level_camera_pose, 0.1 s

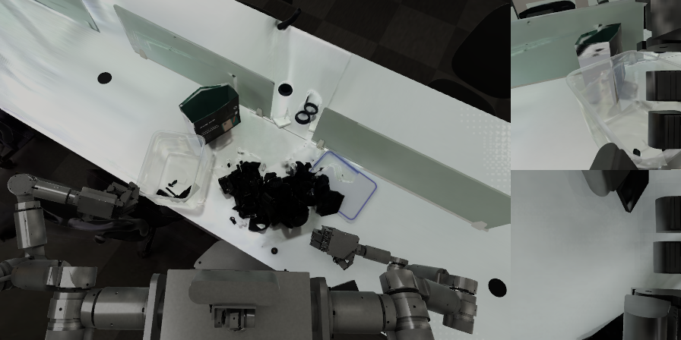R 308 1333 184, -10 97 23, 71 24 -67, 30, tips -59 -71 132, -66 -108 131, -42 -126 131, -6 -90 63. L -454 1072 328, 0 62 78, 100 0 1, 21, tips -58 92 118, -58 117 115, -34 141 123, -11 105 32. Camera 1348, 1 94 35, 100 -1 0
R577833296490597523571524433030t500500500i500500500m500500500r500500500 L386768332500562578600500501021t500500500i500500500m500500500r500500500

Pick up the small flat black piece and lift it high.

R577834296490597523571523433034 L387768332500562578600499501023i500499499
